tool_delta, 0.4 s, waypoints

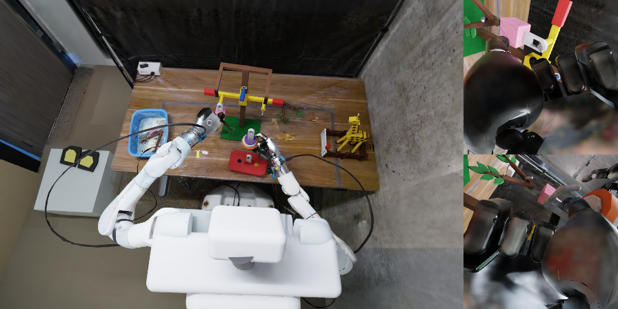R 79 1004 456, -97 -10 22, -21 -6 -98, 11, tips -23 -151 235, -24 -169 236, -7 -144 142, 13 -145 137, 32 -150 128. L -81 921 526, -1 76 65, 60 -52 61, 42, tips -36 143 233, -37 196 234, -12 152 144, 5 158 133, 24 163 123. Camera 1254, 0 93 36, 100 0 0

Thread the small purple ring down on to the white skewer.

R523408468487501500489t500500500i500500500 L479540490470514505499
